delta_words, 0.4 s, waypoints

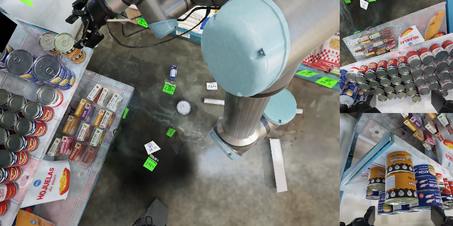R -311 631 359, -82 48 -31, 34 -2 -94, 88. L -406 423 -144, -37 88 30, -64 0 -77, 87. Camera 1340, 0 99 17, 100 0 0

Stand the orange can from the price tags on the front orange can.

R up 4 away 1 tipaway 0 L open 1
